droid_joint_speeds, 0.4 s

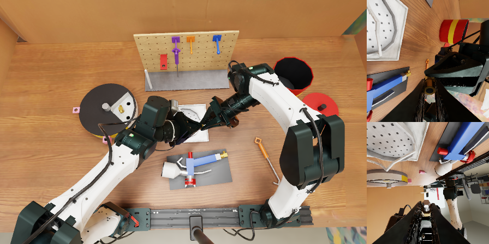R joints 14 113 85 -78 -55 76, 283 -38 155, -34 76 -55, -93 -36 7, 15. L joints -29 81 46 -9 34 -68, 275 -14 165, 25 -78 -57, 27 -51 82, 15. Camera 68 26 801, 34 0 -94, -3 -100 -1

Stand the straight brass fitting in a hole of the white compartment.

[0.00, 0.01, 0.00, -0.01, -0.01, -0.01, 0.54, 0.00, 0.01, 0.02, -0.03, 0.00, 0.00, 1.00]
